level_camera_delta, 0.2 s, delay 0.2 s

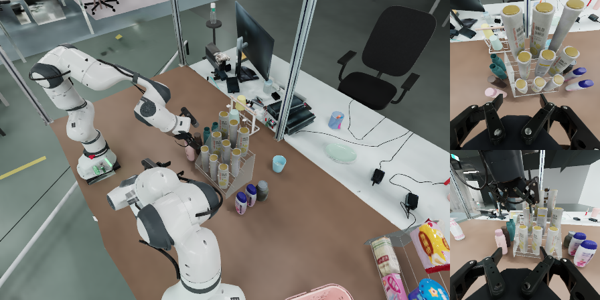R -231 1013 763, 61 30 73, 77 -1 -64, 88. L -147 953 878, 43 86 29, 56 0 -83, 87. Camera 1262, 0 76 65, 100 0 0

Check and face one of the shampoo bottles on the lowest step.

R493506495505499496500 L502504492502499496501
